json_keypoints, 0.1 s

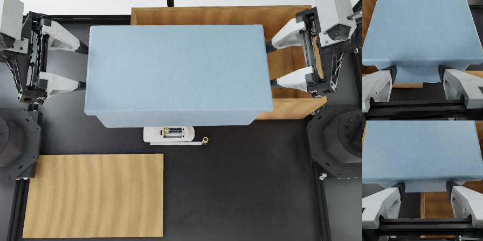R 90 -189 307, -1 79 -61, 100 1 0, 63. L 84 157 322, 6 -82 -57, -100 -5 -3, 63. Camera -159 -23 805, 28 1 -96, -1 -100 -1
{"right": {"points": [91.0, -283.5, 380.6, 48.6, -189.3, 306.8, 131.6, -188.5, 306.8]}, "left": {"points": [77.5, 254.8, 390.5, 42.7, 154.8, 320.4, 125.6, 158.8, 322.8]}}

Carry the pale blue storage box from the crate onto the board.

{"right": {"points": [56.5, -265.6, 383.8, 14.5, -168.2, 314.0, 97.5, -167.4, 314.5]}, "left": {"points": [43.7, 254.9, 386.1, 6.9, 154.7, 317.3, 89.8, 158.1, 318.1]}}
